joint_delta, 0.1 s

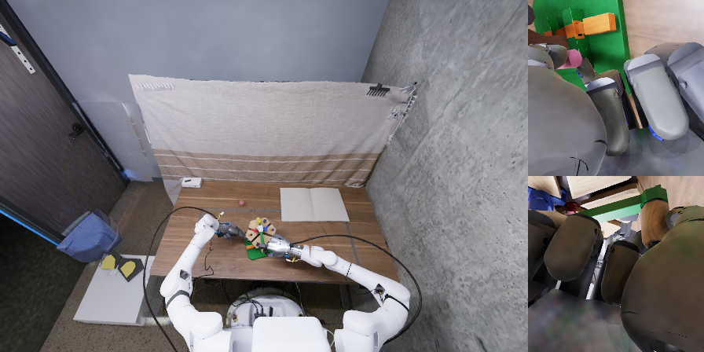R joints -15 -65 -70 -121 -41 11 -8, 435 49 181, 7 56 -83, -62 -63 -48, 23, tips -12 -151 234, -10 -179 234, 4 -138 136, 28 -137 128, 36 -151 114. L joints 14 45 44 -82 -9 40 -56, 551 166 114, -51 -74 -44, 49 17 -85, 11, tips -50 158 217, -49 176 219, -24 140 124, -1 144 121, 16 150 113. Camera -42 73 1317, 67 -2 -74, -2 -100 1

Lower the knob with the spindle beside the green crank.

R500500500500500500500477t500500500m500500500r500500500l500500500 L498495502500502504502489t500500500
